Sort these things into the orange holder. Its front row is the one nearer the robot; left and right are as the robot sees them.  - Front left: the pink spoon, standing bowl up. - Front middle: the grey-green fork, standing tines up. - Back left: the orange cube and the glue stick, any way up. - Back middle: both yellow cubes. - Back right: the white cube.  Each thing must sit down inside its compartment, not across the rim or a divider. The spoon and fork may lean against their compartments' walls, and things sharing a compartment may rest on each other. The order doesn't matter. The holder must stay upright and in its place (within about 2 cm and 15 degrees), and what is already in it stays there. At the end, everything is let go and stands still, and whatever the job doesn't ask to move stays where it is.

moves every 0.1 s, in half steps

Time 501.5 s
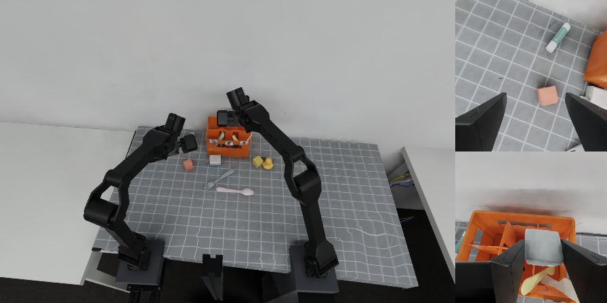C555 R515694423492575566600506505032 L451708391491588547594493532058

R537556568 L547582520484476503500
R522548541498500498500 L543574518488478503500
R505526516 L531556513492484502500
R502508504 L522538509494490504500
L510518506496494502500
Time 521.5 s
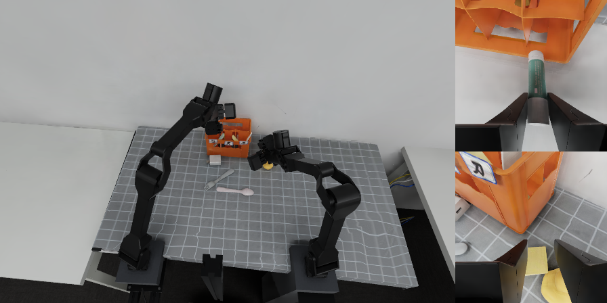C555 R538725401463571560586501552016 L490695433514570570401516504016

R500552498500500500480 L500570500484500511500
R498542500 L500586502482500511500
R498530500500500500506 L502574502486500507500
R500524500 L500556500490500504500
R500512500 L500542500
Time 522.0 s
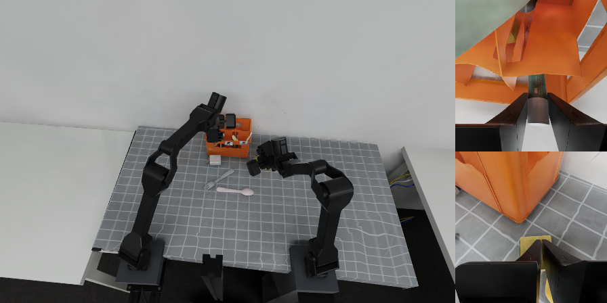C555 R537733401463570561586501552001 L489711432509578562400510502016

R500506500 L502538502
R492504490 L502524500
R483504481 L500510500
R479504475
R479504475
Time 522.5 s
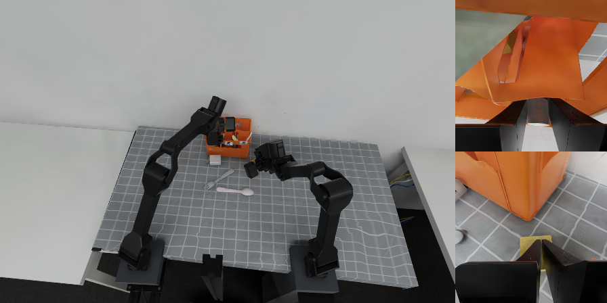C555 R535733398463570561586500551001 L489715433508578562400509502016

R481504477
R481504479
R489476486
R496452492498498500500
R496446492498492498540
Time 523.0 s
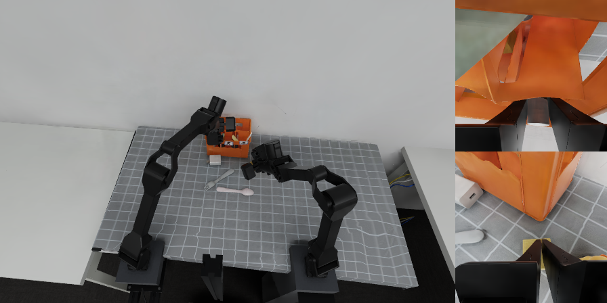C555 R532728394463571560585500552009 L489715433508578562400509502016

R494452492498488498540
R496474494498492498540
R498490500500496500518
R500498502500500502505
hold
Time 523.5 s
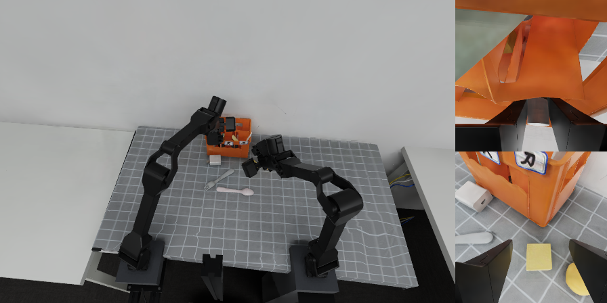C555 R531723393461572558583500556056 L489715433508578562400509502016

hold
hold
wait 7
L500500500500500500514
L500500500500500500509
L500500500500500500505
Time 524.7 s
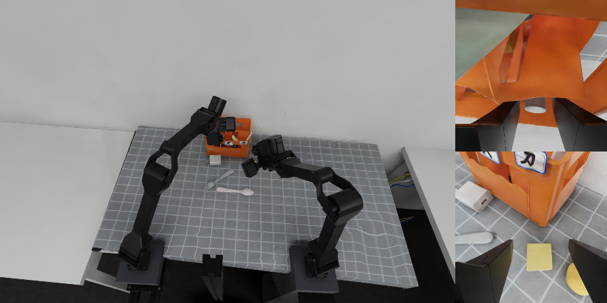C555 R531723393461572557583501556056 L489715433508578562400509502025

L500500500500500500494
L500500500500500500505
hold
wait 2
R500524502 L500470498504498496500
R498548502 L500438496508498494500
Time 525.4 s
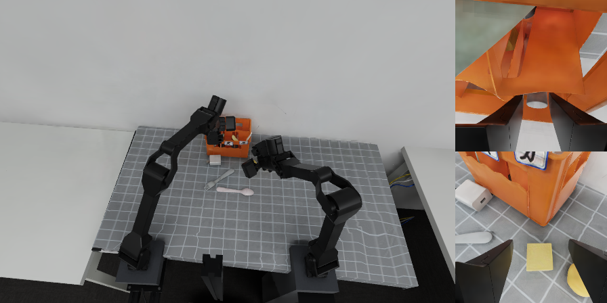C555 R531726393460572557583501556056 L489712433509577563401511501025

R498554502 L499416478501482474500
R498548504 L496410460492464454500
R500540502500500500494 L497440438481448437512
R502536502500500498494 L495466428475440431512
R502520500 L494514416469438429507
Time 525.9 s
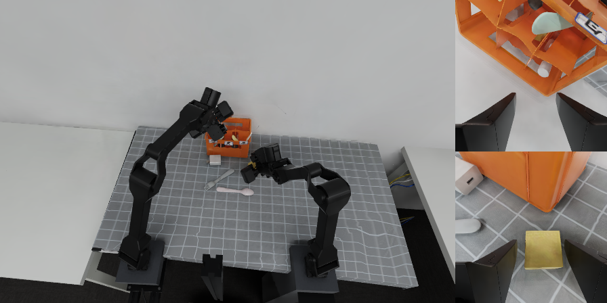C555 R531736394461572557583501556048 L488697420518578560422549461038

R500506500 L496544412467438429500
L496564410465436434500
L496568410461436436500
L496568408459436438500
L496570408457436438500
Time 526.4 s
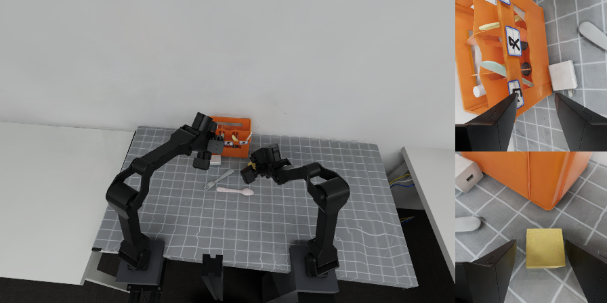C555 R531737393461572557583501556049 L487711396531582549491554416037

L498568408455434440500
L496568408451434442500
L496562412452438450500
L496560418454442454500
L497544440464458468500
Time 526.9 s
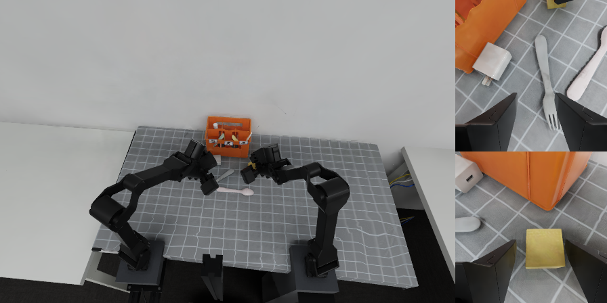C555 R531737393461572557583501556049 L486726374542583538555510417037

L496532458475470477500
L499512480490486490500
L500504494496496496500
hold
hold
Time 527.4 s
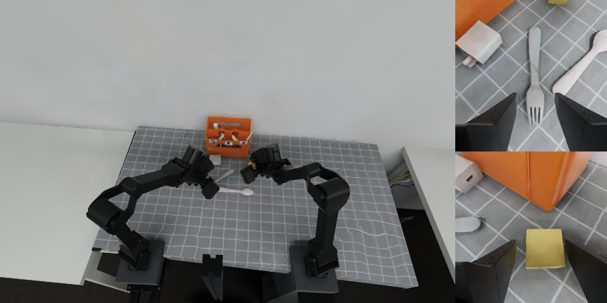C555 R531737393461572557583501556049 L486728371545582535563499422037

hold
hold
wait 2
R502500500500500502476
R500500502500500500476
R502500500500500500488
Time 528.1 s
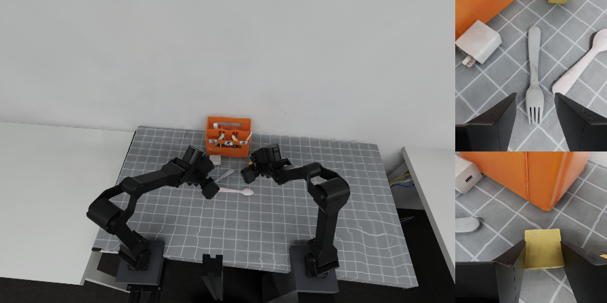C555 R531737394461572557583501556029 L486729371545582535563499422037

hold
hold
hold
R498470500500500500506
R500440500
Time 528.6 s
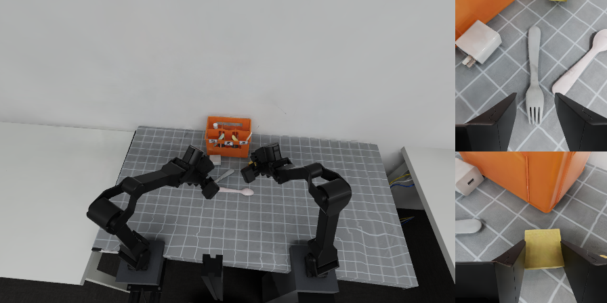C555 R531733394461572557583501556029 L486729371545582535563499422037

R498406500
R498388502
R494372506500502502500
R492368510
R489368513502502502500
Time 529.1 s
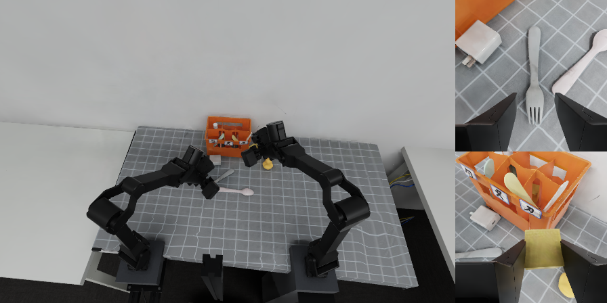C555 R529704396460571558583501556029 L486729371545582535563499422037

R487368517502502502500
R470386541
R455402562500500504500
R438442585
R428472597500498502500
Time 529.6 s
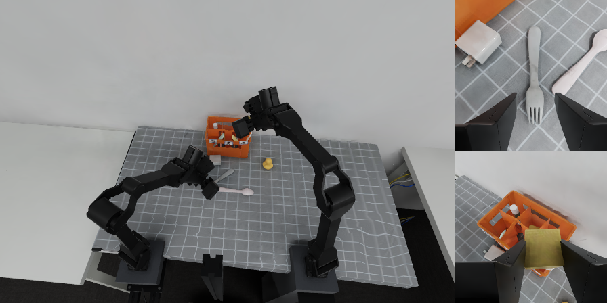C555 R518681411459570558583502556029 L486729371545582535563499422037

R427514602504498504500
R428542597508498506500
R446570579506500504500
R461584556
R478572533496502500500
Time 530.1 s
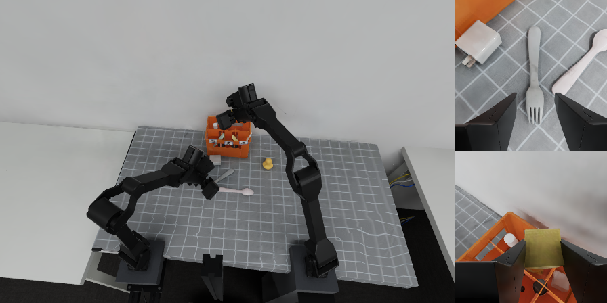C555 R504696430457567560582503557029 L486729371545582535563499422037

R489554519494502500500
R496524508
R498506502
hold
hold
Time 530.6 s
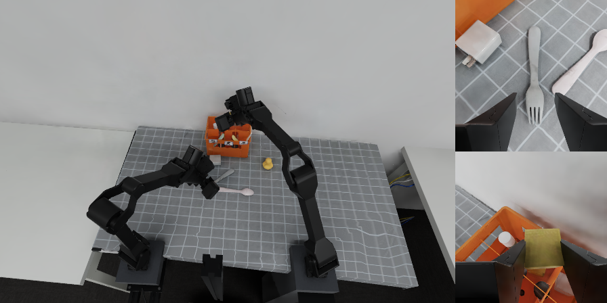C555 R503700431457569559583504556029 L486729371545582535563499422037

hold
hold
R500518502498506496500 L500528498
R498534504498512492500 L502550500502496500500
R500546504494510492500 L502554500
R498548502492504494500 L502538502
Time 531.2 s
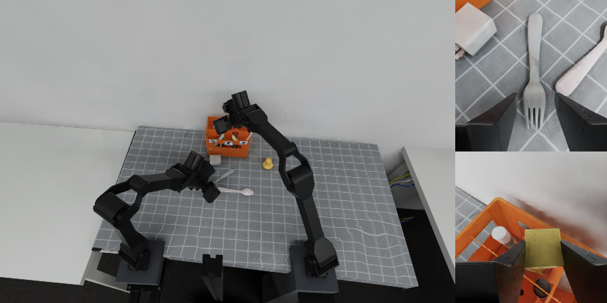C555 R503707432464572559586501551029 L486737371544582536564500423037

R500542504 L500532500
R500538502 L498530498
R500522500 L500518500
R500508500 L500506500
hold
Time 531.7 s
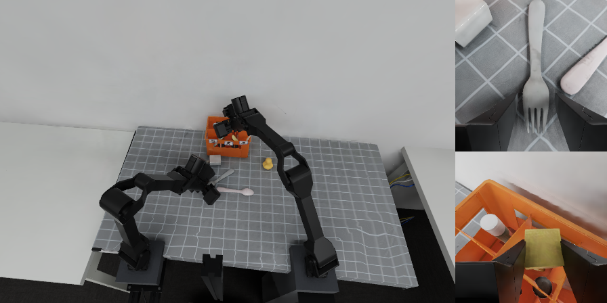C555 R503713432464573558586502551029 L486741370544582537564500423037

hold
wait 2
R500500500500500500514 L500500500500500500478
L500500500500500502478
R500500500500500500496 L500500500500500500490
R500502500500500500488 L500502500500500500494
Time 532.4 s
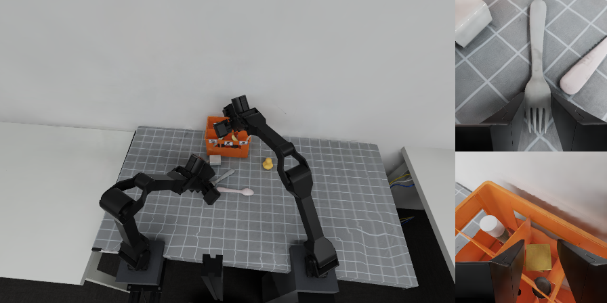C555 R503713432464573558586502551031 L486741370544582536564500423022

L502500498500502500494
L500500500500500500494
L500500500500500500504
hold
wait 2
R502468500504500502495 L498466500
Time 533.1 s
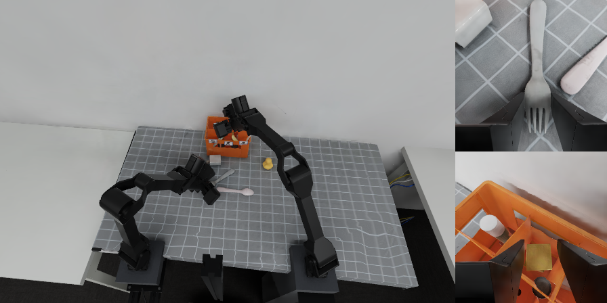C555 R503713432464573558586502551031 L486740371544582536564500423022

R504436498508500504495 L498434500502502502500
R518400489510502506500 L496394504517520511500
R529380481510504506500 L494374504529536519500
R545378470508506504539 L490360506544554532500
R554376465508506502539 L486356511552564540500
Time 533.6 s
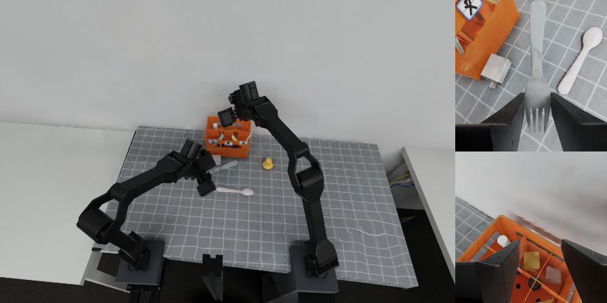C555 R509686428463567565587501549052 L485712372543580541537526411022

R576396452500510498524 L485354513556568545500
R591414444492514496500 L484356511556568547500
R609446435492516496500 L487356513556566549500
R617472431494518496500 L485358513556566551500
R621494428496520496500 L496370536557564555500
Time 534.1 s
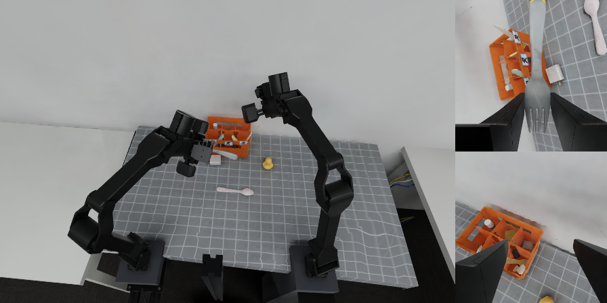C555 R534670413473570566593500537066 L482676377540574554466567434022

R623502428498522498500 L505384558557564559500
R623506426498524500500 L522424593553558560500
R623504428498526500500 L532452619549552558500
R623504426498528498500 L546488630547550558500
R621504426500530498500 L554506628545552560500
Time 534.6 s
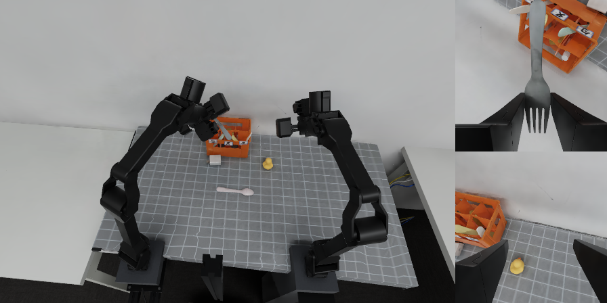C555 R565670395489571569599500516066 L490663403536567565415552494022

R623508426500534500500 L561530607547554562500
R623512426498536500500 L562546585547554562500
R619532430498536498500 L550544552536542548500
R613550435498536498500 L535536530524530535500
R598572445498534500500 L517516511511514516500
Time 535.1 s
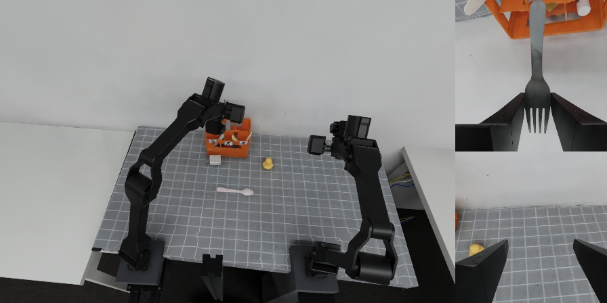C555 R595677377511572568599499485066 L502673419536561570408510538022

R584582452500530500500 L506502504504504504500
R557570467500520500500
R535550478500514500500
R514524491
R506508498
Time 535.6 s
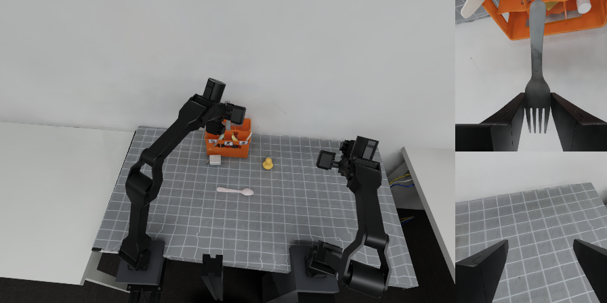C555 R606690371521572566596498472066 L502674419536561570408509539022

hold
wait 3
L498524504498500504500
L500546506496500506500
L500576506494500506500
L502592506494502504500
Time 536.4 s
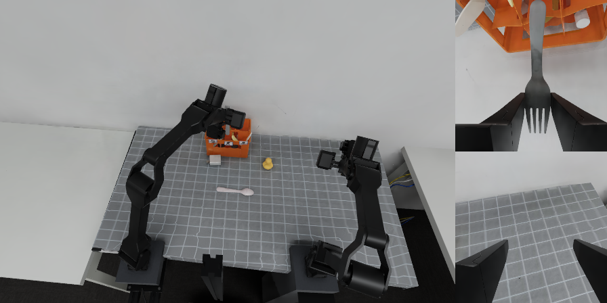C555 R606690371521572566596498472066 L502684420534564569408507539022

L500598504494502502500
L502596502496500502500
L502578502
L502564502496500502500
L500546502
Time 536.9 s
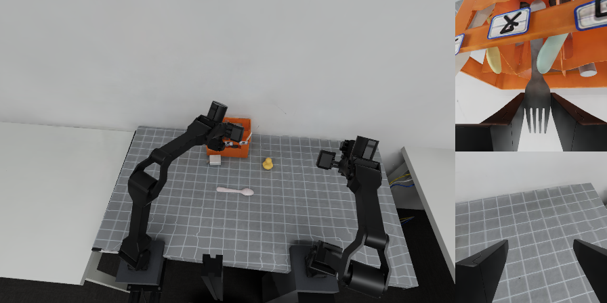C555 R606690371521572566596498472066 L502703420533567567408506539022

L498542502
L500526500
L500510500
hold
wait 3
L500500500500500500514
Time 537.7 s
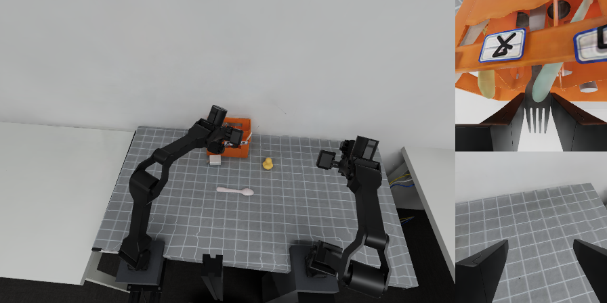C555 R606690371521572566596498471066 L502708420533567567408506539024

L500502500500500500512
L500500500500500500508
hold
hold
hold
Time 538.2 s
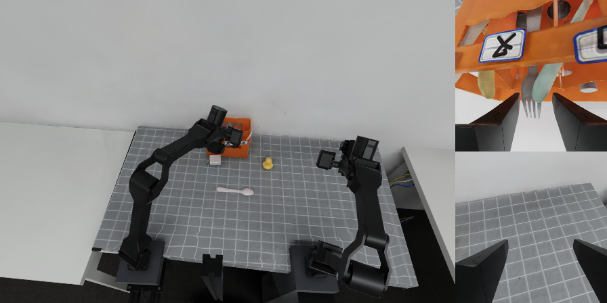C555 R606690371521572566596498471066 L502708420533567567408506539032

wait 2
L491478478
L482456459
L487440443490492490500
L497436434477484483500
L517460431459466472526
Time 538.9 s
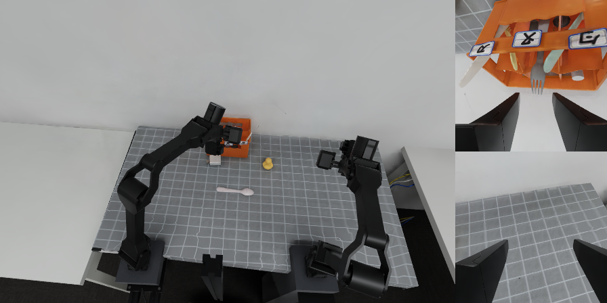C555 R606690371521572566596498471066 L500696408533571562406517530038

L533486428446454462526
L541530428440444463513
L541558430438440469500
L543572430441436475500
L541570428443434479500
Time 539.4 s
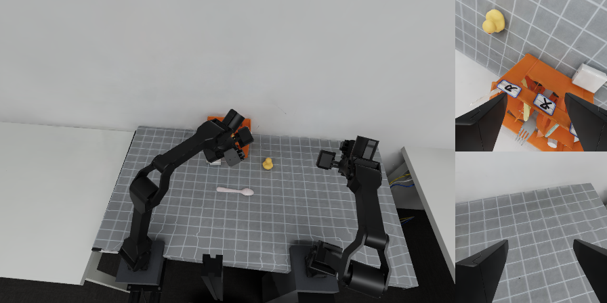C555 R606690371521572566596498471066 L510705390526588538416541465057

L541568428447432484500
L543568428449430490500
L541568430452426496500
L541568428456424500500
L539564432462426506500
